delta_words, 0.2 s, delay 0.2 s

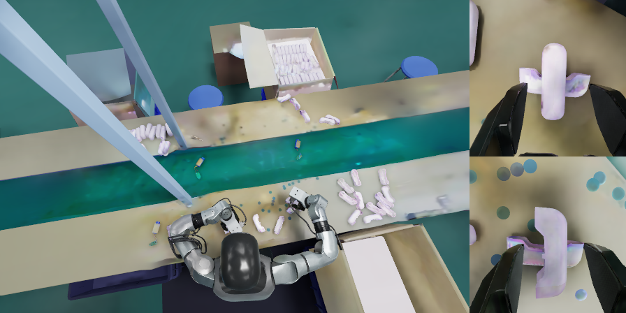R 284 1039 213, -33 92 23, 57 0 82, 47. L -28 1032 95, 20 92 -33, -84 -1 -54, 52. Camera 1117, -1 92 40, 100 2 0

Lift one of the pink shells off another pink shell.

R tipaway 0 close 1 L right 2 down 7 away 1 tipaway 1 close 1
